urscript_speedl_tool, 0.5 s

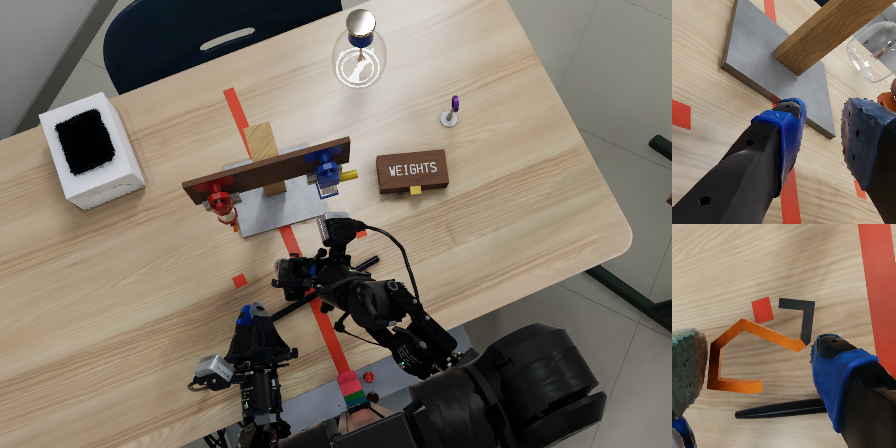R -63 996 177, -60 70 38, 79 59 16, 39. L -122 999 111, -13 7 99, 70 -70 15, 15. Camera 1105, 0 97 23, 100 0 0

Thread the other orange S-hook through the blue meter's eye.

speedl(in_tool([-0.012, -0.042, 0.017, 0.09, 0.01, 0.05]), a=5) # right
rq_move(184) # right
speedl(in_tool([-0.018, 0.027, 0.002, -0.02, 0.00, -0.10]), a=5) # left
rq_move(209) # left
